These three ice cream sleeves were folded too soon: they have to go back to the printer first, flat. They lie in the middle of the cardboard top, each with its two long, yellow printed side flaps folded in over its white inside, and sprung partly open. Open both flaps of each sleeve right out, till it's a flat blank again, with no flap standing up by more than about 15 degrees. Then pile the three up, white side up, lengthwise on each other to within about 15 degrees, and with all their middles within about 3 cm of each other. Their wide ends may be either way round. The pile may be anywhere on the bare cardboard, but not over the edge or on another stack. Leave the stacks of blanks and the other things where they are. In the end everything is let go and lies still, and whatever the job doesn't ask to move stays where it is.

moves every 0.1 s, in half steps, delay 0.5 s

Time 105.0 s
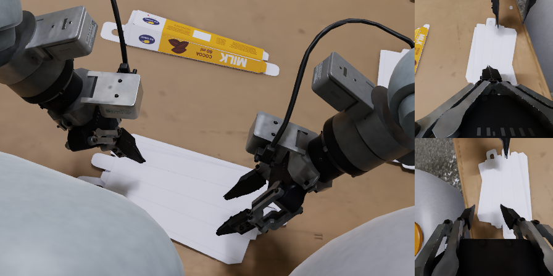C558 R541699345447584491524525594056e648579328 L515701356564576492487500401000e424599299

R502496557508500498506 L471476506
R501498563506498499506 L458476503
R501496582508498500505 L442474506504498497500
R503498561506500499500 L465480509
R504500558506500499500 L475490507
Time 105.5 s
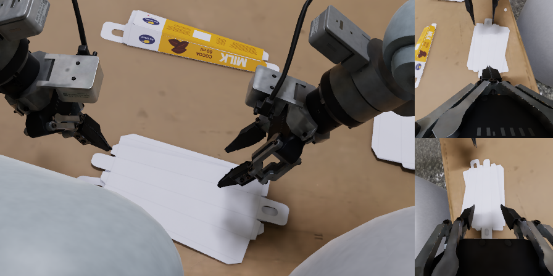C558 R541698359448585494524521595056e644577331 L505695356565576492488500401000e420594294

R501500565508498498500e481514506 L479494506501500496500
R503500583510500498500e477518507 L469498507
R501500553 L477498509
R500502551504500499506 L493494508
R503504563506498499506 L504490507
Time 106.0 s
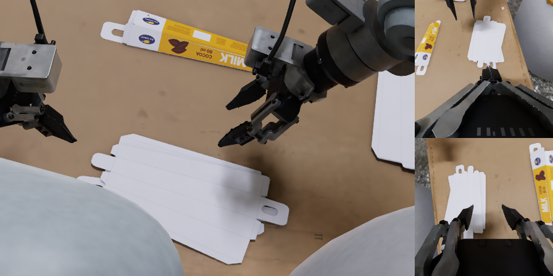C558 R541697372448586497521516596062e639577334 L496693355566575492487501401000e417590290

R504504579508500498505 L504490507
R507506554 L504490507
R505508552504500499500e478528503 L504490507
R503510554506498499500e474532501 L503494505
R500506559 L503496504
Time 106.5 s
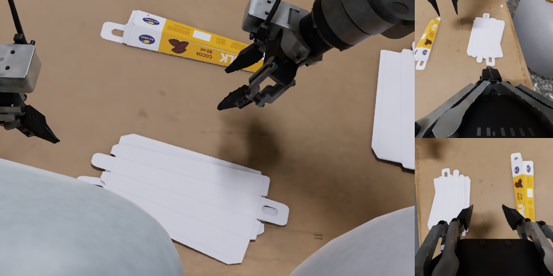C558 R540697388449586501520510597066e633580336 L491693355566575492488500401000e417590290

R502504549504500499500 L503496504
R503504536 L502498502
R506508527504500499500
R506512521e491522496
R504512518502500500500e491524496
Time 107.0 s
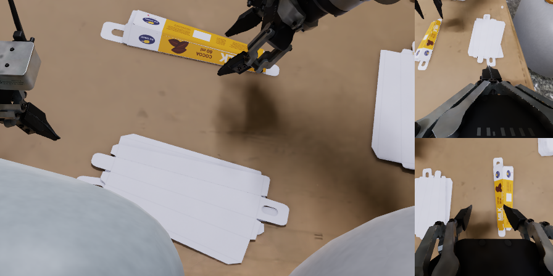C558 R541698402450586505519506598068e626584337 L491693356566574493488501401000e417590290

R499508516
R499506515502500500500
R502508512
R502508510502500500500
R504508509
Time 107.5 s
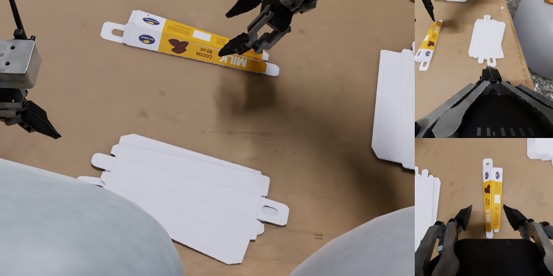C558 R541699409450587507518502598068e620587338 L491692356567574493488501401000e417590290

R504508507502500500500
R503506504
R502506500
R502504500
R502504500
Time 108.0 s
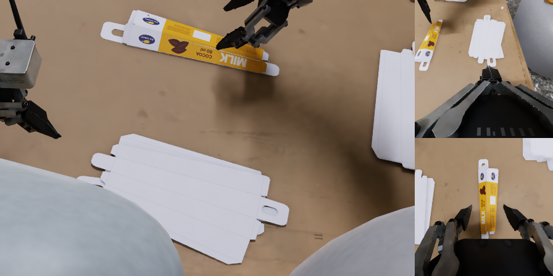C558 R541700412450586509518501598068e618589338 L491692356567574493488501401000e417590290

R502504498e503510495
R502504498e505510495
hold
hold
hold
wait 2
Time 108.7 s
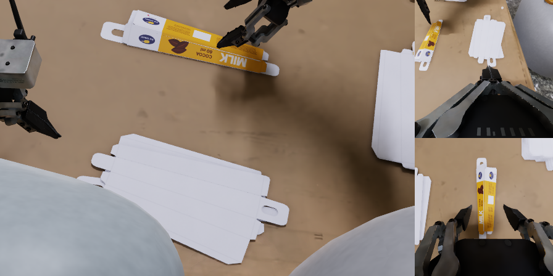C558 R541700413450586509518500598068e617590338 L491692356567574493488501401000e417590290

hold
hold
R504520499
R506538499
R505536495
R501528496
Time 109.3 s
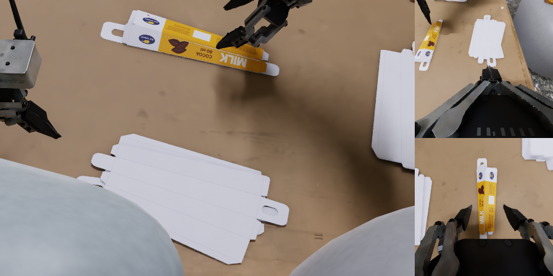C558 R541700413451586509518500598068e617591337 L491692356567574493488501401000e417590290

R498524502
R496524499
R498520498e490522492
R500512500e496518493
R494508501
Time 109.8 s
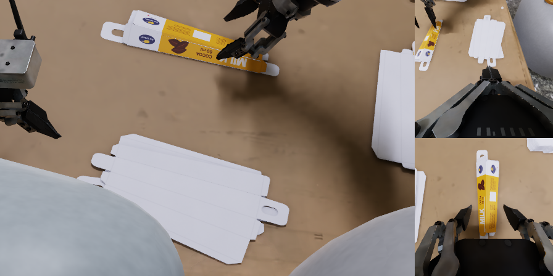C558 R542707413451586509518500598068e615595336 L491692356567574493488501401000e417590290

R494510501
R496512499
R498512498
R496510501
R496506499
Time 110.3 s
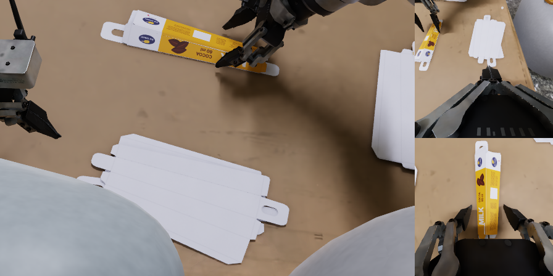C558 R543711412451587509518500598068e612599335 L491692356567574493488501401000e417590290

R497506496
R499506494
R499506494
R499506494
R499506494
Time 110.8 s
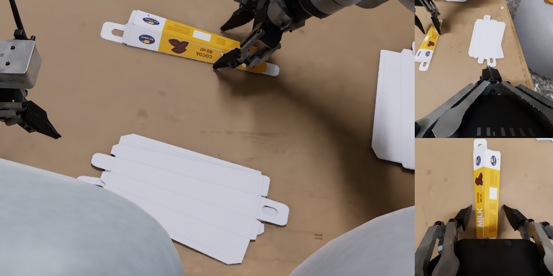C558 R542713413450586510518500598068e610600335 L491692356567574493488501401000e417590290

R499506494
R499506494
R501502494502500498488
R501498494502500498488
R500498492502500498479
R501500496502500500485
R500500498502498500490
R502502500502498500494
R502492500500500500494
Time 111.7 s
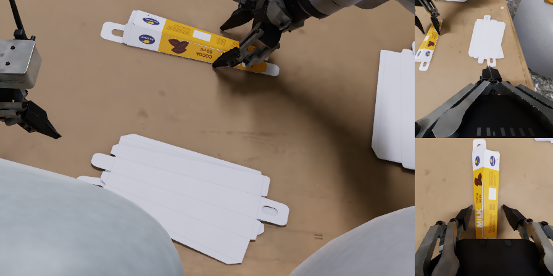C558 R542712413451587511519499598058e611600335 L491692356567574493488501401000e417590290

R502482500498500498494
R500464502498500500504
R495446505498500502500
R497462505
R493480504e506500499
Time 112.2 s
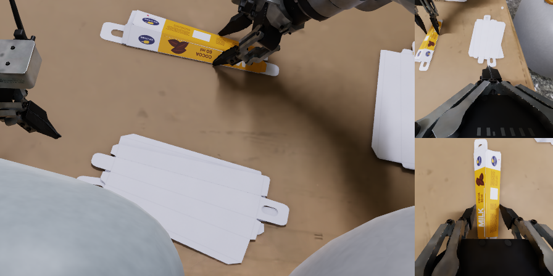C558 R542712412451586511519498598052e614598335 L491692356567574493488501401000e417590290

R494494499e502508498
R494496499
R498496500
R498496500
hold
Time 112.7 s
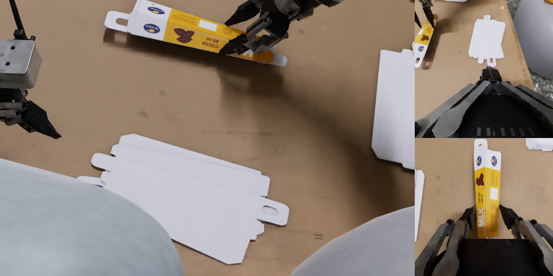C558 R543706412451587510519500598051e618595336 L491692356567574493488501401000e417590290

R498498502
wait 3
R497494474500498500500
R494492444
R492494422500496500500
R486496415498494500500
R486494413498494500500
R492496442e541510479
R494498440e540516475
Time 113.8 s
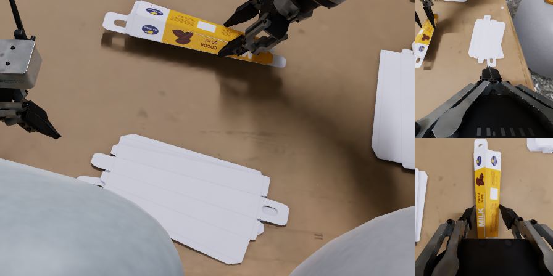C558 R543705408452587510519499598051e622595334 L491692356567574493488501401000e417590290

R490500431498498502500
R490504412
R491502437
R493504436
R494504432500498500500
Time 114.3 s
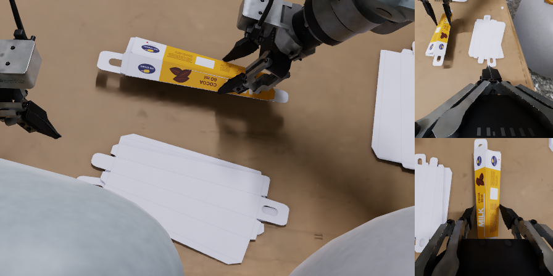C558 R542703393452587509517499599051e635594330 L491692356567574493488501401000e417590290

R492508414
R493504436498496500500
R495508438
R498510433500498500500
R494514413
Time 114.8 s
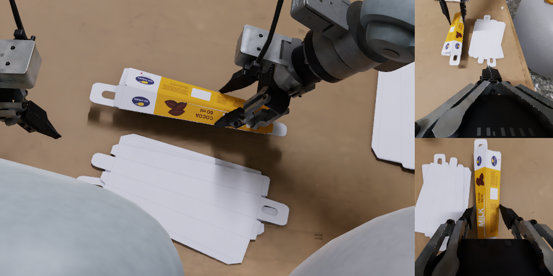C558 R541704377451587509516499599051e643596325 L491692356567574493488501401000e417590290

R495510436498496500500e511496494
R494518444e505498497
R500528449
R497524456
R499516474
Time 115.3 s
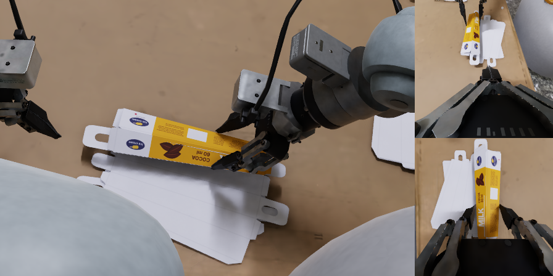C558 R539705362451587508514499599051e649598321 L491692356567574493488501401000e417590290

R499504496500500500514
R500504498498500500508e494486511
R499492496498500500513e497478515
R502478502502500500508
R500474500502506498506
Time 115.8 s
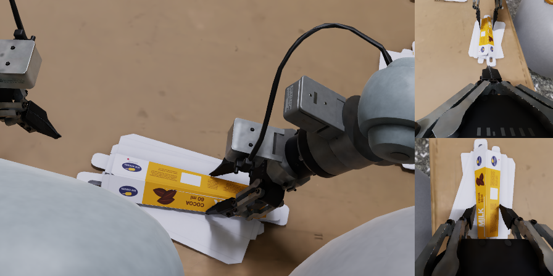C558 R539709352451587507513499599051e650599319 L491692356567574493488501401000e417590290

R502478498500514498500
R498472498500516500484 L507508496491502498500
R503472493498516498484e509480502 L515516493481504498500
R505470495498516498471e508472509 L520530496479504496500
R511472502502514498479 L516536499481502498500
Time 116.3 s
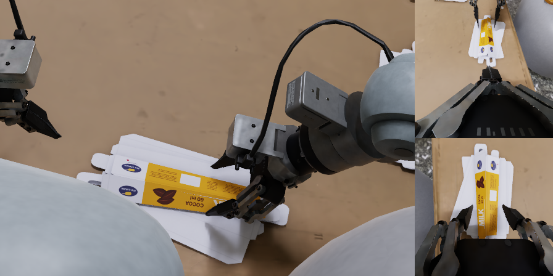C558 R539707352451587508515499599066e650596320 L491692356567574493488501401000e417591291

R508484498500510498486 L507528496488502501500
R508496498498508500478e500478510 L506522499490500500500
R510504500498508500481e495472515 L506520499487500499500
R515506503502508498487 L507522496487502499500
R508504500502506498495 L504518499492502500500
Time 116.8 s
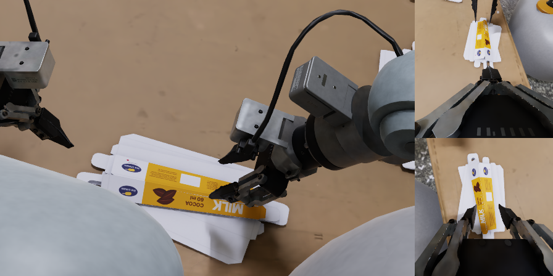C558 R540699353454588515529499596038e652592320 L496697354568570481484489402000e422596296

R505504495e491478514 L500512502
R503506495498504498482e488474519 L500510500494500499500
R504508499500506498483 L500510498492500500500
R502510498500506498489 L502512500490500500500e518502527
R501512494500506498500e488490513 L502512500490502500500e519500531
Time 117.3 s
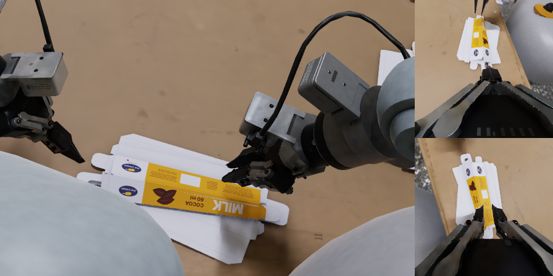C558 R542699355456588518536499593017e653589321 L499701353569567473482480404000e427602302

R499510496500506500500e485484515 L500512500492502500500
R502506498 L496508501
R504504497 L494504501
L496502501
hold
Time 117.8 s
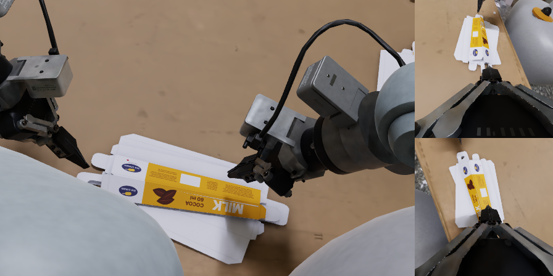C558 R543701354457588520541500591000e651587323 L501703353569565468480474406000e431604306

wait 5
R484522501498502498500 L508508500500500502500
R468542503 L516518501498498502500
R474546501 L522522499
R491540504 L520522496
R501530504e482502510 L514516497
R502524500e484496512 L511510496
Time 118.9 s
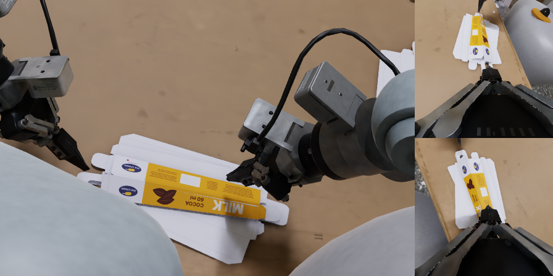C558 R542702354458588520543499590000e649586326 L501705353569564467481472406000e433605308

R505512503 L512506498e500490510
R507508503 L513504495e500488510
R509508502 L510496490
R509508502 L507490486
R509508502e491488508 L500486482
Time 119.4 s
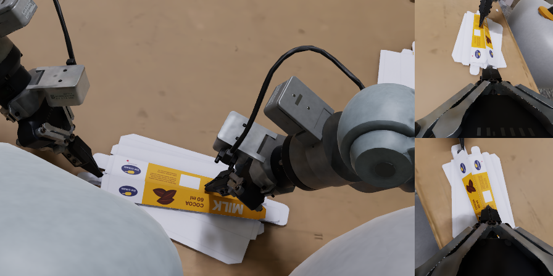C558 R537710354458588520543500590000e643590328 L506709353569564467481471406000e435606309

R509508502e490486510 L500488480
R509508502 L506500489
R509508502 L510514498
R509508502 L509520504
R509508502 L503522504
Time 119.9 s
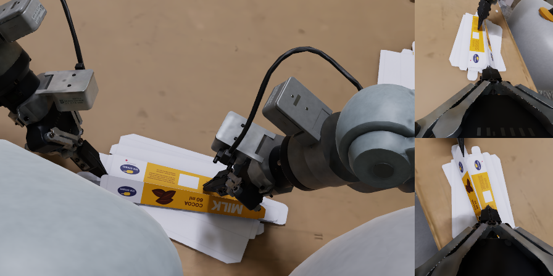C558 R537710354457588520543501590000e642589329 L507708351569564467481471406000e435605310

R509508502 L495512497498500502514e504494509
R509508502 L492500489496500503512e495486505
R509508502e493492508 L491500488496500503511
R509508502e491490508 L493500487498500500516
R509508502 L491498486500500500513
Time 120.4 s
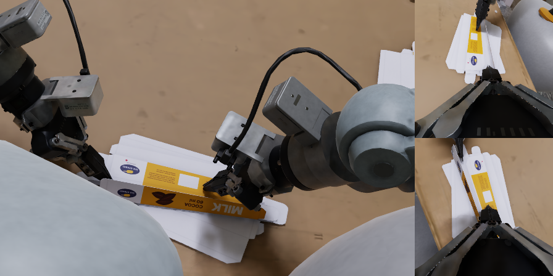C558 R537710354457588520543500590000e640587330 L509709350569564467481471406000e434605310

R509508502 L493498485500500500510
R509508502 L493500485506500499516
R509508502 L495502485514500499514
R509508502 L495502485514500499510
R509508502 L496502491508500498500
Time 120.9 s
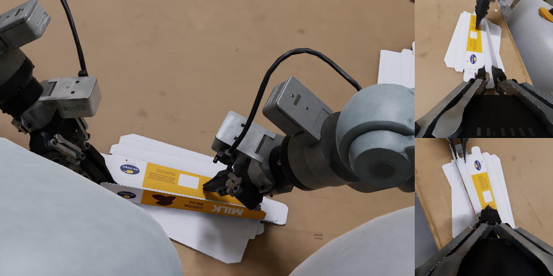C558 R537710354457588520543500590000e640586331 L508709349569564466482470406021e433603309

R509508502 L496502493
R509508502 L497502495
R509508502 L497502495
R509508502 L497502495
R509508502 L497502496
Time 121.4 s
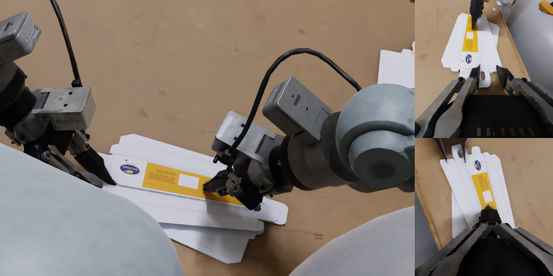C558 R537710354457588520543500590000e640586331 L508708347570565472481478404035e429601306

R509508502 L497502496
R509508502 L498502498
R509508502 L498502498
R509508502
R509508502
R509508502
R508494500 L491490494498500502495
R510482498 L481480488500500502495
R505482474 L489480494515498501500
R496488452 L507484505527498501500
R494506452 L520482500531498500500
R497520468 L523482501533498499500
R502524491 L520482500533498499500
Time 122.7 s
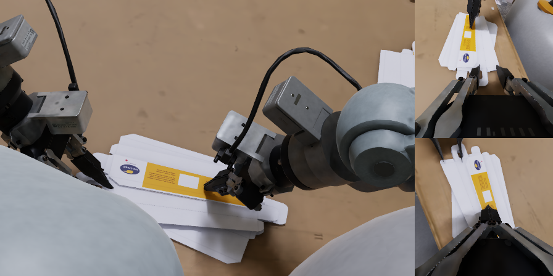C558 R538708354458589520543499590000e640586331 L504708345569567473483479404032e426599302

R502522498 L523482501533496499500
R502514500 L522480499531496500500
R502508498 L520482498531496502500
R504508497 L518484500531496502500
R504508497 L520486496531498500500
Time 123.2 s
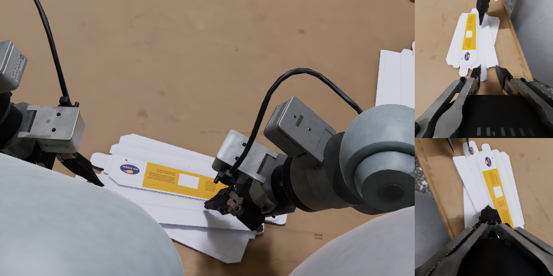C558 R537710347458589520543500590000e641586330 L505707346567574493485503401032e419592294

R504506497 L523500495518500498500
R504506497 L527516492e505524497
R504508497 L523522501e509530502
R504508497 L512520508
R504506497 L504510509
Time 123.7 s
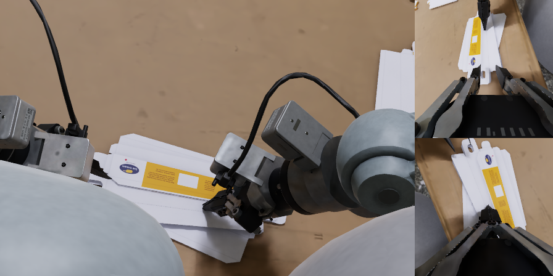C558 R537710348458588520543500590000e641587330 L507705347565574517489532406032e415588287

R504508497 L502506510
R504508497 L508486517500498500513
R504508497 L513468522500498500513
R504508497 L522472536492498502518
R504506497 L526482544486498501512
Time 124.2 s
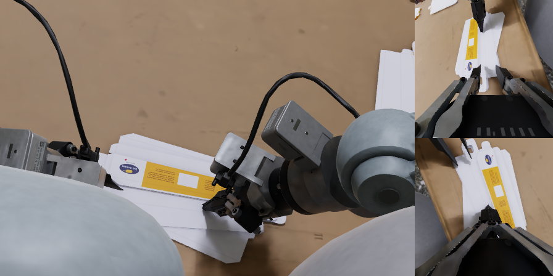C558 R537710348458588520543500590000e641587330 L510708345566573517488533406032e415590286

R504506497 L529488549487500499507
R504506497 L517494541490500500500
R504506497 L510496529494498499500
R505506497 L507500523
R505506497 L506506519
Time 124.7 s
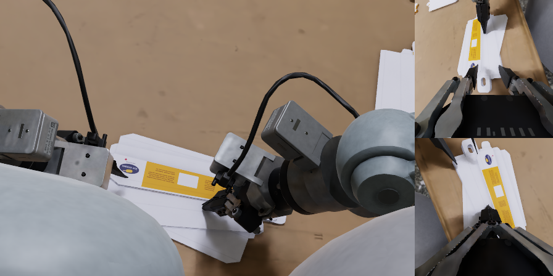C558 R537710348458588520543500590000e641587330 L513706348564576513488526404050e416591288

R504506497e495496503 L508504519
R504506497e495496503 L508502517
R505508497 L507500515
R505506497 L508502511
R505506497 L506506509
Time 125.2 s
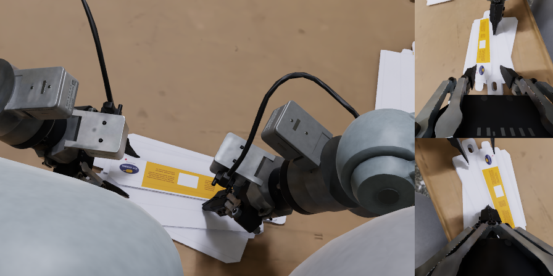C558 R537710348458588520543500590000e640587330 L514707354564577509488521403051e419594293

R504506497 L506506509
R504506497 L504506507
R505506497 L503504505
R505506497 L503504505
R505506497 L503504505
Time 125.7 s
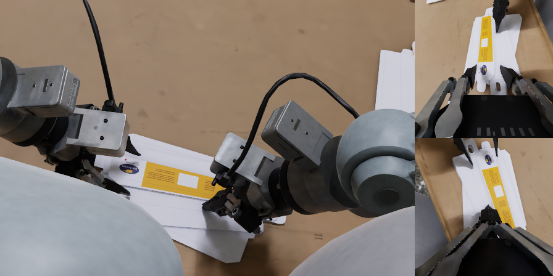C558 R537710348458588520543500590000e640587331 L515708355564576509488521403052e420596294

R504506497 L503504505
R504506497 L503504505
R505506497 L503504505
R505506497 L503504505
R505508497 L504502509
R505510497 L502500512
R504510497 L504500518
R505510497 L505502522
R505510497 L505502523
R505510497 L501502524
R505510497 L500500520
R505510497 L498498519
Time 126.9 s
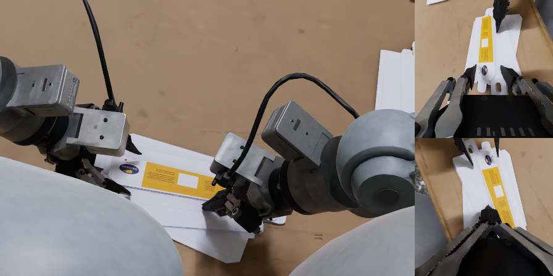C558 R537710348458588520543500590000e640587331 L515708355564576508488521403053e421596295

R505510497 L497494517
R505510497 L497492517
R505510497 L499490516
R505510497 L499486516
R505510497 L501480516
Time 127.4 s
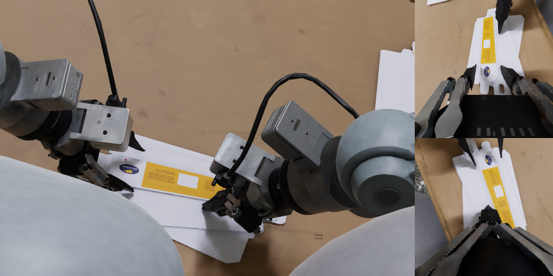C558 R537710348458588520543500590000e640587331 L516708357565576508487520403053e422597296

R505510497 L506476517
R505510497 L506474521508498498500
R505510497 L507474523512498498500
R505510495 L509476523514498497500
R505510495 L508480519509498496500
R507510494 L508480519509500496500
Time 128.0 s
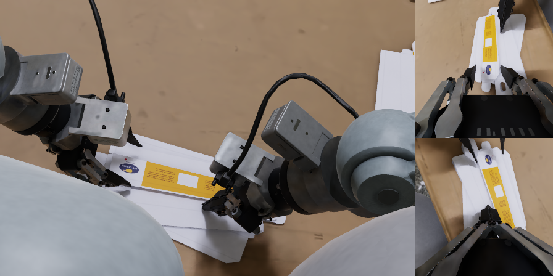C558 R537710348458588520543500590000e640587331 L515707358564577508488520403053e421596295

R507510492 L506480521511500496500
R507510492 L507478523512498498500
R507510492 L506480521510498498500
R507510492 L506484517507498496500
R507510492 L505488515
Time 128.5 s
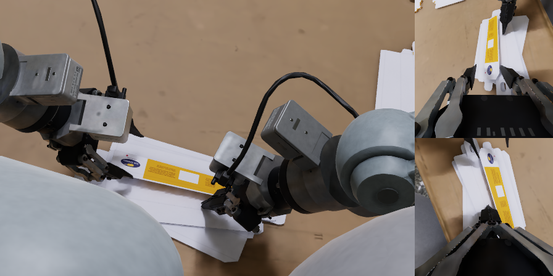C558 R536710348458588521543499590000e640587331 L515704360564576513488527404053e420595294

R506510491 L505490513
R506510491 L505490513
R507510492 L505488513
R506510491 L504490511
R506510491 L504492509
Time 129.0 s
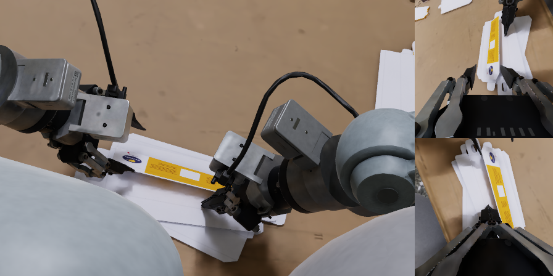C558 R537710349458588521543499590000e640587331 L515703361565574518489532406053e419594293

R506510491 L504494507
R506510491 L503496505
R506510491 L503498504
R506510491
R506510491
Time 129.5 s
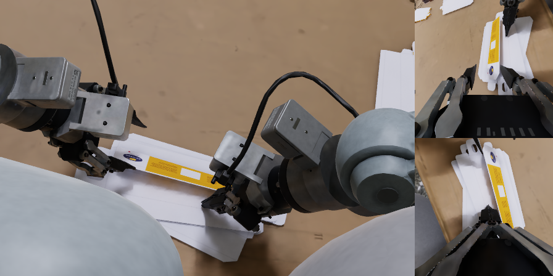C558 R537710349458588521543499590000e640587331 L516702362565574518489533406053e419594293

R506510491
R506510491
R506512491 L502500491500510500500
R506514491 L505500483500518500500
R506512491 L501516484498512502500
R506512491 L497532484
R506512491 L499528494
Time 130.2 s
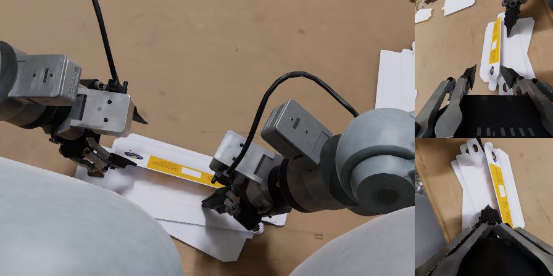C558 R537710349458588521543499590000e640587331 L516702362565573519490533406053e419594293

R506512491 L500516510
R506512489 L503500526
R506512489 L505490534
R507512486 L504488540
R507512484 L504490546
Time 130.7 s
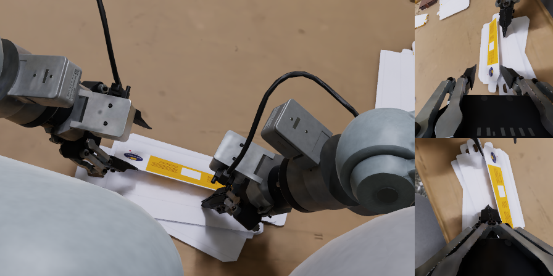C558 R537710349458588521543499590000e640587331 L517704361566574514482533407053e421595295

R507512484 L502504540
R505512485 L503520532
R507512484 L499530516e520528510
R507512484 L498532509e517528503
R505512485 L495534497
